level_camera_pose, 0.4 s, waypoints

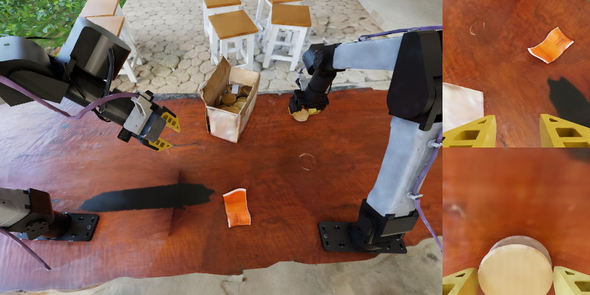R 289 528 502, 0 99 14, 100 0 5, 51. L -113 324 244, 73 68 -10, -45 36 -82, 28. Camera 552, -2 84 55, 100 2 0
R572632376500599514600500505051 L472581311573568490455536418028

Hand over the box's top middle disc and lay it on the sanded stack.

R572632375500599514600500505064
